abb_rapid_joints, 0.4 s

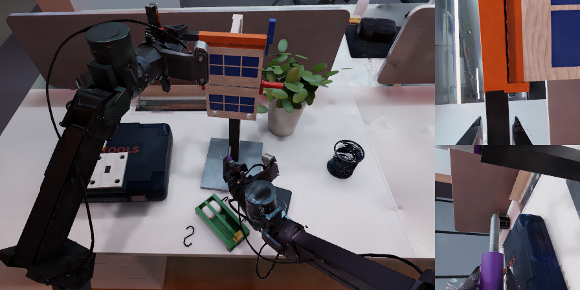R joints 42 94 57 28 18 80, 405 10 216, 89 43 -17, -7 -26 -96, 16. L joints -22 112 144 -34 4 91, 512 100 511, 90 -43 -5, -5 2 -100, 15. Camera 4 -4 815, 61 6 -79, 5 -100 -3
T_ROB_R: MoveAbsJ [42.2,93.9,57.2,28.4,17.9,80.3], vmax, fine, tool0;
T_ROB_R: g_MoveTo 15.8;
T_ROB_L: MoveAbsJ [-22.2,112.1,144.5,-34.0,3.9,91.4], vmax, fine, tool0;
T_ROB_L: g_MoveTo 15.1;

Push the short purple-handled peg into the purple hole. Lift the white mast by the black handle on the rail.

T_ROB_R: MoveAbsJ [42.1,93.5,57.9,31.4,18.9,80.2], vmax, fine, tool0;
T_ROB_R: g_MoveTo 0.0;
T_ROB_L: MoveAbsJ [-22.4,111.9,144.5,-31.9,3.8,91.3], vmax, fine, tool0;
T_ROB_L: g_MoveTo 0.0;
